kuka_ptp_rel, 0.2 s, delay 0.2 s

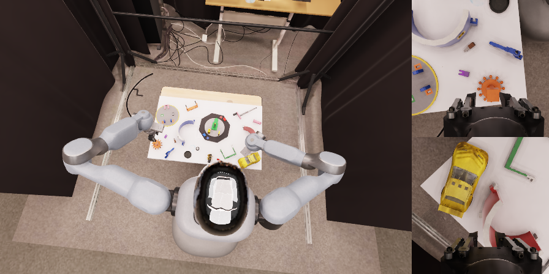R joints 6 38 -73 110 -40 -20 -69, 408 -250 111, 27 -21 -94, 63 78 0, 30. L joints -33 -19 95 -99 -7 20 55, 377 390 132, 0 1 -100, -99 12 0, 43. Camera -1 42 1400, 31 2 -95, 10 -99 1

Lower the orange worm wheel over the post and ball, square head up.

R: GRIP(30.5)
L: PTP_REL {A1 0.71, A2 0.20, A3 0.18, A4 0.60, A5 -0.04, A6 -0.49, A7 -0.82}
L: GRIP(44.4)
